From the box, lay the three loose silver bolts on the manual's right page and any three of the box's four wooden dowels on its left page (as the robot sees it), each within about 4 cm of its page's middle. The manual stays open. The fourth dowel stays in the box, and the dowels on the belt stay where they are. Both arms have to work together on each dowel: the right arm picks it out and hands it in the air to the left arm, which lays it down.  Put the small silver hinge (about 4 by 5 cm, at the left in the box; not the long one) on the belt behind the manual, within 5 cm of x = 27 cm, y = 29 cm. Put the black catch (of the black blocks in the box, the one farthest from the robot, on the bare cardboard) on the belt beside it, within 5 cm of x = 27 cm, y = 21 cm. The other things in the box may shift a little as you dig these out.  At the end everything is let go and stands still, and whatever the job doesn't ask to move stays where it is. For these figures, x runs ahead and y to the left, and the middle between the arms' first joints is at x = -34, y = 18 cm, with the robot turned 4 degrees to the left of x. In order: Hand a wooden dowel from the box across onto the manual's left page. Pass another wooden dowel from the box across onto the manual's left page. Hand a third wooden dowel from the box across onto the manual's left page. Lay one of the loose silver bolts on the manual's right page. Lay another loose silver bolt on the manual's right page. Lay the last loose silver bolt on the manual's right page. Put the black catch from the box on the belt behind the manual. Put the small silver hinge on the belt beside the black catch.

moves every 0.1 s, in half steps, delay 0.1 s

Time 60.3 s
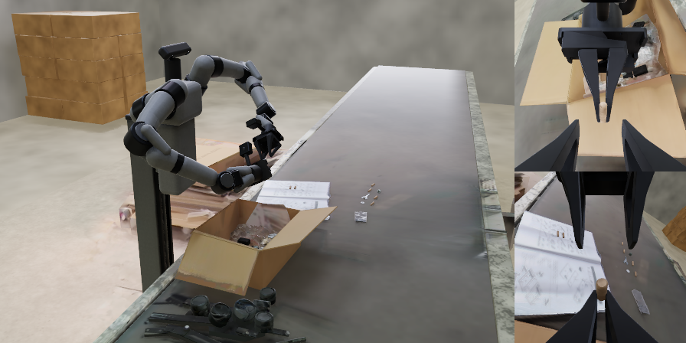C521 R510655671549518585579449465006e413608609 L507646676492548413421550535035e485589795

hold
hold
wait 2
L497506491
L493510481
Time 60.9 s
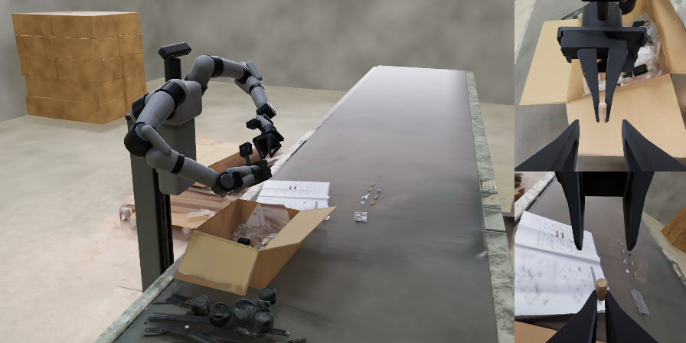C521 R510655671549518585579449465006e413608609 L507646675492548413421550535035e485590795

L491508482
L493506486
L498506488
L495508487
